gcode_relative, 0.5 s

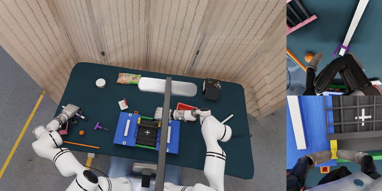R 398 -67 115, -12 2 -99, 13 99 0, 8, tips 14 97 111, 5 111 147, -8 77 94, -25 82 78, -43 75 77. L 401 497 47, -16 -39 -91, 98 -20 -8, 57, tips 23 87 128, 44 136 145, 34 76 79, 51 74 70, 61 80 51. Camera 14 26 1205, 46 3 -89, 10 -99 2

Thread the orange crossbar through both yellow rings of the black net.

T1 G91 G1 X-14.6 Y6.5 Z8.3 A4.0 B3.0 C-15.3 S0.0
T1 M100 (thumb) 0.4 0.6 -4.1
T1 M100 (index) 0.1 -3.9 -1.9
T2 G91 G1 X-28.6 Y10.9 Z-0.7 A0.0 B0.0 C0.0 S62.7
